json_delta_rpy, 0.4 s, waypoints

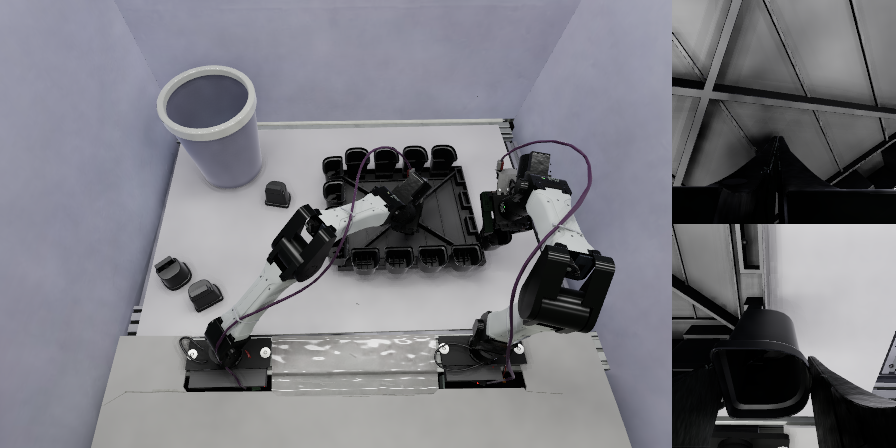R 282 -374 116, 33 0 -94, 2 -100 1, 60. L 337 -180 20, 32 -46 -83, -41 -86 32, 0. Camera -169 45 960, 49 0 -87, -2 -100 -1

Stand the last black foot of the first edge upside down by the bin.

{"right": {"position": {"x": 11.2, "y": -0.5, "z": 14.6}, "rotation": {"roll": 0.0, "pitch": -3.1, "yaw": 0.1}, "grip": 0.22}, "left": {"position": {"x": -11.6, "y": 17.7, "z": -21.3}, "rotation": {"roll": 1.6, "pitch": 0.9, "yaw": 0.0}}}
